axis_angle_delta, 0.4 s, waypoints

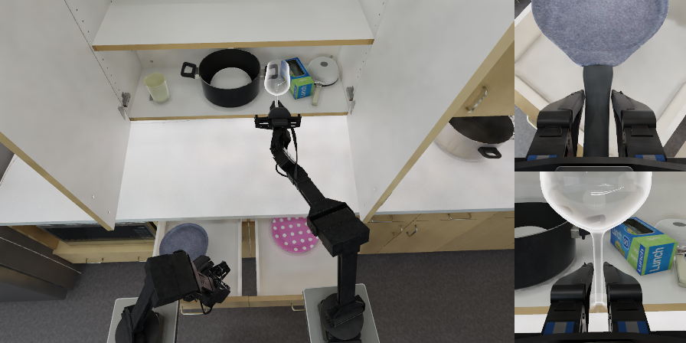R 656 -159 455, 100 -7 -1, -7 -100 2, 10. L 193 142 66, 52 40 -75, 59 -81 -3, 28. Camera -86 -48 1179, 54 -3 -84, -7 -100 -1

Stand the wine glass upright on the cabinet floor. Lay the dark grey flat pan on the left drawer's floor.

right position: 7.9 -0.3 0.1; rotation: 0.97 0.18 0.16 0.5; gripper: 0.0
left position: 1.1 -0.2 -8.7; rotation: 0.00 -0.95 0.30 1.3; gripper: 0.0
